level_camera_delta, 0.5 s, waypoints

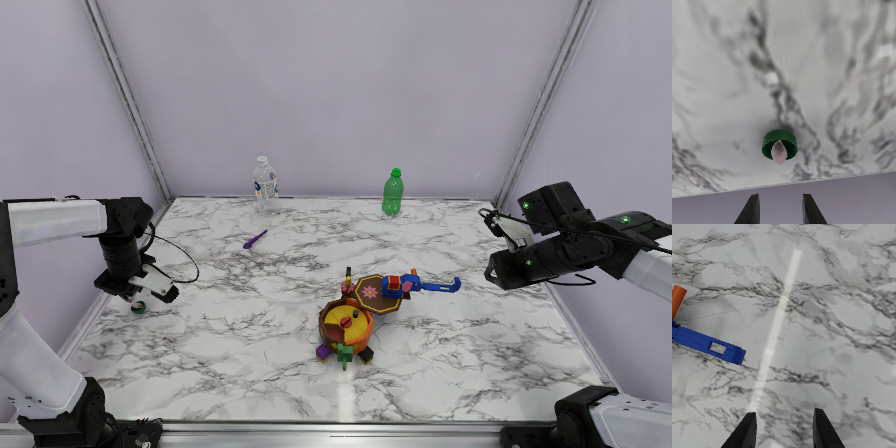R 319 473 421, -14 85 51, 96 -1 27, 29. L -454 592 458, -25 97 6, -22 0 -98, 27. Camera 659, 1 64 77, 100 -1 0

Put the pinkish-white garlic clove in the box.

R500500500500500500501 L494526503499490501500
